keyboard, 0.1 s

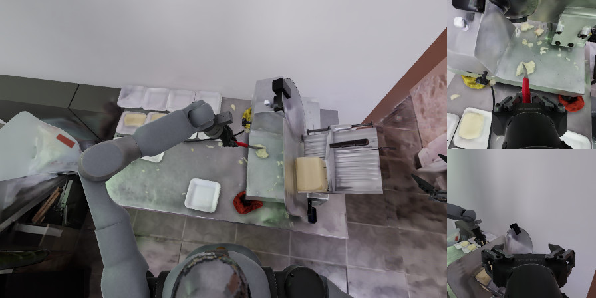R 546 650 244, -51 26 82, 85 -3 53, 102. L 54 1006 471, 48 88 6, 11 1 -99, 18. Camera 1247, 0 91 41, 100 0 0

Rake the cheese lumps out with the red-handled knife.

L> d3 r7 x18
